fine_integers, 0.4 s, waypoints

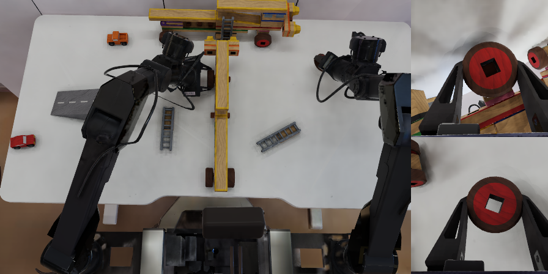R 529 -308 53, 67 24 -70, -23 -83 -51, 51. L 486 22 36, 29 -63 -72, 92 -1 39, 51. Camera -1 33 954, 32 0 -95, 0 -100 0
52948,-30794,5338,-25007,5684,-9025,5139,48552,2207,3571,18072,15547,-2639,5123

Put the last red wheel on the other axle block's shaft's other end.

51542,-23510,5697,-22668,9044,-5478,980,48498,2082,3194,18127,15514,-2690,1023
